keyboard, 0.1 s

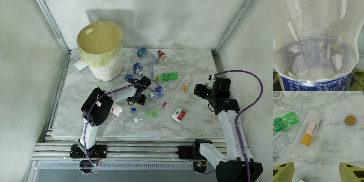R 375 746 414, 5 72 69, 97 14 -22, 56. L 14 928 429, 4 99 15, 96 0 -29, 53. Camera 953, 1 88 48, 100 -1 0

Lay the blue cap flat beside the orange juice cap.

R> a16 r2 i1 q3 j3 L> a2 r23 s2 i1 q4 l2 x41
